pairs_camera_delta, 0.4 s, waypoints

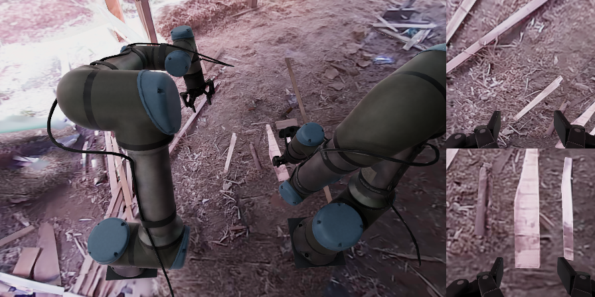R 261 61 1090, -2 33 94, 98 -18 8, 70. L -89 -174 1097, 16 67 72, 83 -48 26, 70. Camera 1114, -2 -50 -87

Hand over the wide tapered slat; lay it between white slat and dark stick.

done
